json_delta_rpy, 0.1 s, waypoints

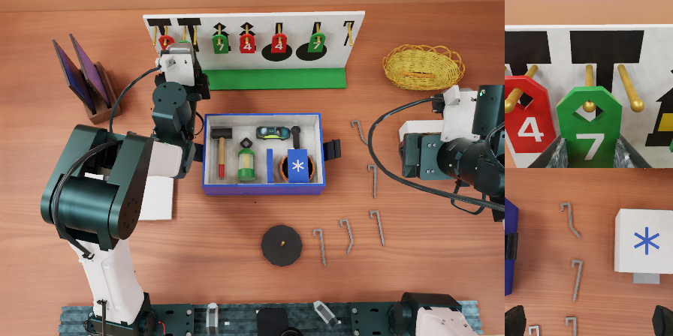R 279 -259 216, 50 2 -87, 3 -100 0, 81. L 526 166 134, 100 -2 -9, -2 -100 0, 29. Camera 56 26 795, 32 1 -95, -1 -100 -1

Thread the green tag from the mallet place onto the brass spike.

{"right": {"position": {"x": -0.1, "y": 0.4, "z": 0.0}, "rotation": {"roll": -0.1, "pitch": 0.3, "yaw": 0.6}}, "left": {"position": {"x": -36.1, "y": -1.9, "z": 18.5}, "rotation": {"roll": -0.3, "pitch": -0.6, "yaw": 0.4}, "grip": 0.00}}
